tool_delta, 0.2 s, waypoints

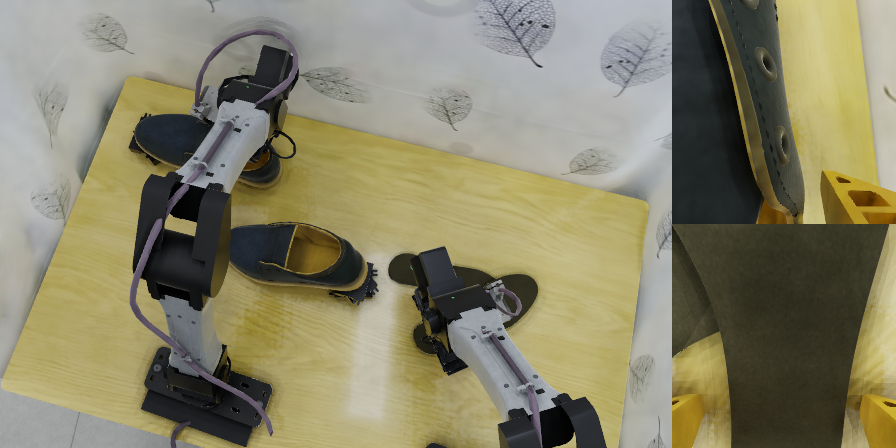R 183 1037 130, 14 99 5, 39 -1 -92, 79. L -152 985 459, -27 92 28, 41 -15 90, 34. Camera 1051, 0 96 29, 100 0 0

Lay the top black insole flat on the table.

R501502501499501501490 L502503497499500500501
